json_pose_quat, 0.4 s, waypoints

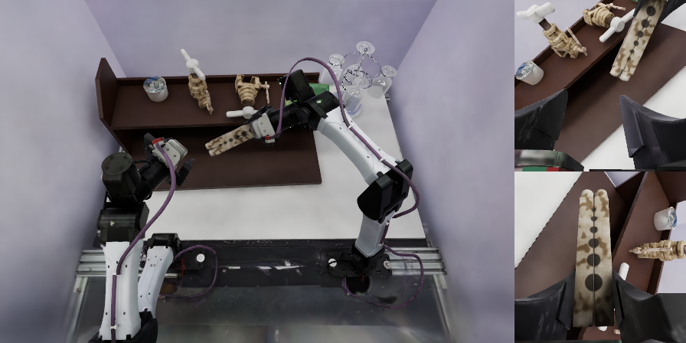R 324 63 286, -12 86 -50, 64 45 62, 44. L 219 245 333, 86 -48 -18, -51 -78 -36, 68. Camera -167 39 971, 46 0 -89, 3 -100 2
{"right": {"position": [0.324, 0.063, 0.286], "rotation": [0.218, -0.267, -0.824, -0.450], "gripper": 0.044}, "left": {"position": [0.219, 0.245, 0.333], "rotation": [0.042, 0.696, -0.327, 0.638], "gripper": 0.068}}

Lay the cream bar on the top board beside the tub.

{"right": {"position": [0.298, 0.071, 0.288], "rotation": [0.345, -0.253, -0.814, -0.392], "gripper": 0.000}, "left": {"position": [0.199, 0.213, 0.284], "rotation": [0.100, 0.585, -0.443, 0.672]}}
